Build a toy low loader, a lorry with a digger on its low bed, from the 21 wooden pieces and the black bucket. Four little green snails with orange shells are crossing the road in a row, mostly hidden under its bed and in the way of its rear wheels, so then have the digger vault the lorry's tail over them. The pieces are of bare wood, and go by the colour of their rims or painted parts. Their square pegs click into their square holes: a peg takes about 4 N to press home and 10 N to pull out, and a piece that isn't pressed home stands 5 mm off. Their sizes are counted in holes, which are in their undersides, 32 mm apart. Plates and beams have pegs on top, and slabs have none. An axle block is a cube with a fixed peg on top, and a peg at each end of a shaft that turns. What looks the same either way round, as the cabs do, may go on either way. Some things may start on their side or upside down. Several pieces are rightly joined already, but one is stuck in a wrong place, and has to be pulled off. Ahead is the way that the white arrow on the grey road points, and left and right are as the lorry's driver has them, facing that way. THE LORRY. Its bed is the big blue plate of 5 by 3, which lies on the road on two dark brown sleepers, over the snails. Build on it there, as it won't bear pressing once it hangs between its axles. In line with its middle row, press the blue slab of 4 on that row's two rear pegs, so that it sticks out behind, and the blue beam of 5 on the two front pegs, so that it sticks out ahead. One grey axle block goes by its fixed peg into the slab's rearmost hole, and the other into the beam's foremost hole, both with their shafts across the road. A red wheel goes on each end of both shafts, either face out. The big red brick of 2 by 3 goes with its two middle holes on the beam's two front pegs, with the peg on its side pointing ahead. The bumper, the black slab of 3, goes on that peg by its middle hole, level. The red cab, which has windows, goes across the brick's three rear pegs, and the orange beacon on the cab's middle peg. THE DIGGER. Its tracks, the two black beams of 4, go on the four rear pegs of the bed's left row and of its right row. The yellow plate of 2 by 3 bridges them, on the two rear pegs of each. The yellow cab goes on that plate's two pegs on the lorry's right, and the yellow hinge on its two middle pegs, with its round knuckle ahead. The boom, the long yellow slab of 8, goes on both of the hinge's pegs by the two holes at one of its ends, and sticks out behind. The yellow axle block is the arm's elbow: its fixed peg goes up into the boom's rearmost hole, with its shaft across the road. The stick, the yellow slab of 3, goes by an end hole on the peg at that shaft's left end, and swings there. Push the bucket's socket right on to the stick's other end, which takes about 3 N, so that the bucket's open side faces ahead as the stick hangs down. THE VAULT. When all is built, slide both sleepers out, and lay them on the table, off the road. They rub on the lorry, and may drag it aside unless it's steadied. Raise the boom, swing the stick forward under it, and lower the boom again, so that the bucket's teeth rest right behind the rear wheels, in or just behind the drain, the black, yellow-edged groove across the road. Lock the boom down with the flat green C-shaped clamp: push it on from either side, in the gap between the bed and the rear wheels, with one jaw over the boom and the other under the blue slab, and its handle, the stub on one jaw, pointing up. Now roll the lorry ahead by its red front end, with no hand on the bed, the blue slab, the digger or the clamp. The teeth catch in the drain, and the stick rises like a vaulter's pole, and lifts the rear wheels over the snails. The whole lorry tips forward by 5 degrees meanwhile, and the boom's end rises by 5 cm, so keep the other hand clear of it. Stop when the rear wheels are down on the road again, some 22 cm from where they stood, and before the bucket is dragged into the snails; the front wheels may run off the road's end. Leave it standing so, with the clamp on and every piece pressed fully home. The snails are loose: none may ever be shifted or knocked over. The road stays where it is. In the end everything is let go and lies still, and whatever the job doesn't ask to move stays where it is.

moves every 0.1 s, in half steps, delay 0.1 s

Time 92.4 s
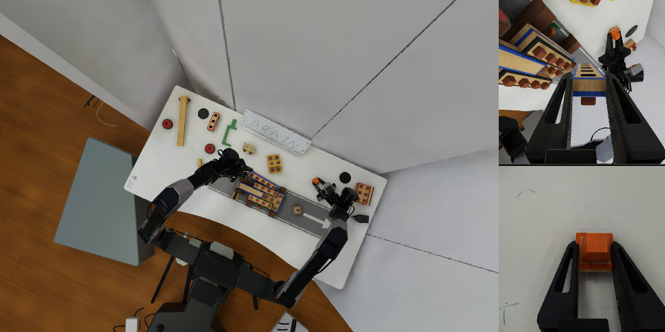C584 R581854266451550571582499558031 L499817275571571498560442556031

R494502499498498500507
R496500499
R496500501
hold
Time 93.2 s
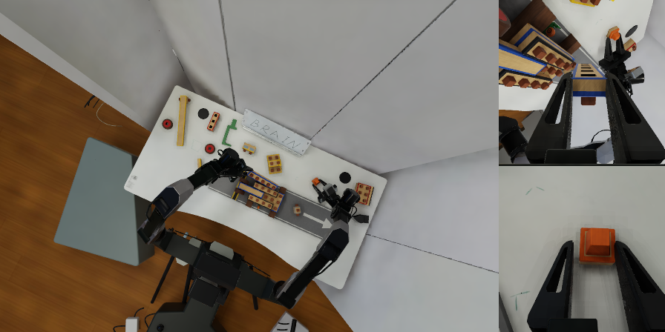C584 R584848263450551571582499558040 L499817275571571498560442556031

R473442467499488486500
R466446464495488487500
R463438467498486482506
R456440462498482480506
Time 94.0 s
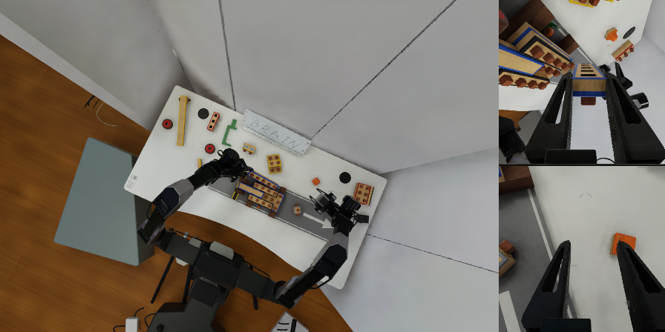C584 R572832249452566558566485573045 L502817273571570499557444560031

R456444464498484482500 L546510446486494501490
R455446460498482480500 L552512445484490501490
R456448462496482482500 L556510444484492499490
R456446464498484482500 L557508441483492497490
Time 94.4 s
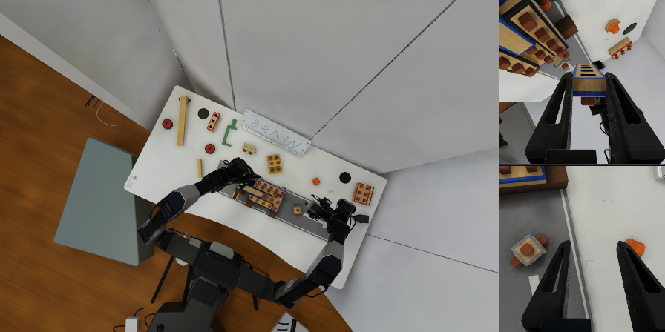C584 R564823242455573551556479580045 L510818263572570496552451570031

R458448462498484480500 L558510443483490497490
R455446460498482480500 L556510442484490499490
R456446462498482482500 L557512441484490499490
R458448462498482482500 L557512441484490499490
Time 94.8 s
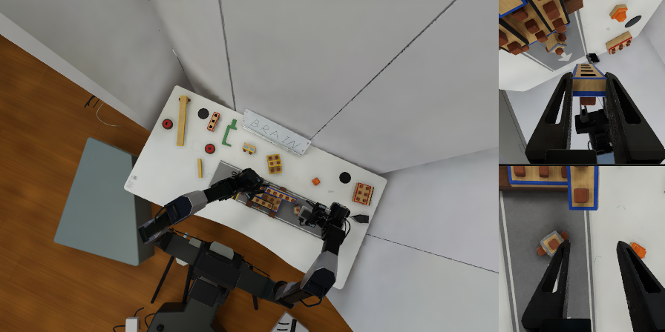C584 R557815235460580544543475586045 L520818254573568495544459580031

R463454469499486484500 L550512447485492499490
R466478484500490488500 L545512450488494500490
R471498496500494492500 L540512457488494500490
R473510499499494494500 L535510462488494500490
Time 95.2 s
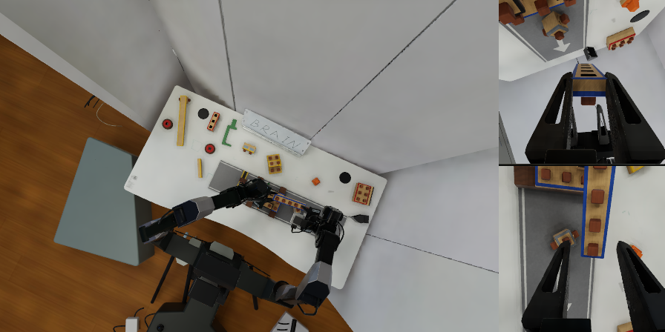C584 R552810231465584541535471589045 L529819245574567493538466586031

R479510496 L525512471492496502490
R487506498 L521510475494498501490
R493502497 L518508480494498501490
R495500497 L517508482494496501490
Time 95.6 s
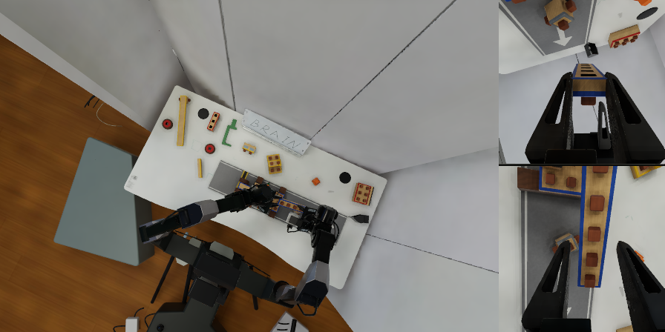C584 R550812231465585539533472590045 L533819241574566492536470588031

R495500497 L515508483
R495500497 L513508483496498501490
R496500499 L513506483
R496500499 L513506485496498501490
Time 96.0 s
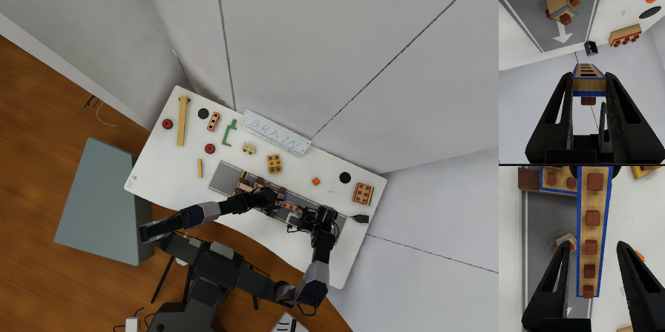C584 R549812231465585539533472590045 L535820239574566492534472590031

L510506488
L506506491
L503506495
L502502498
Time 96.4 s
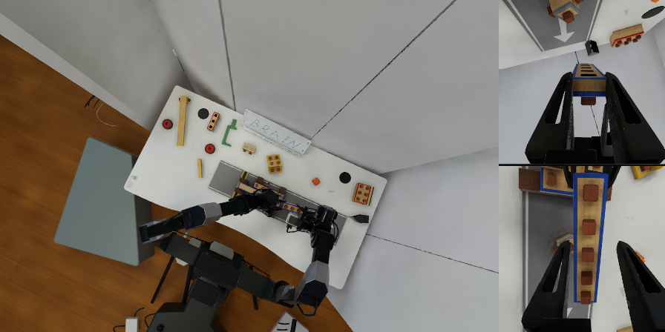C584 R549812231465585539533472590045 L537820237574566492534473590031

L502502498
L502502498
L502502498
L501504496
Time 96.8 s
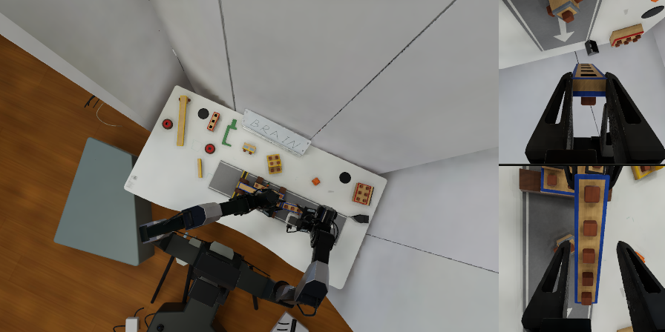C584 R549812231465585539533472590045 L537820237574566492534474590031

L501504496
L501504496
L500502498
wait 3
R495516503
R489532506501500504500
R487538505
R492526502
R493520504
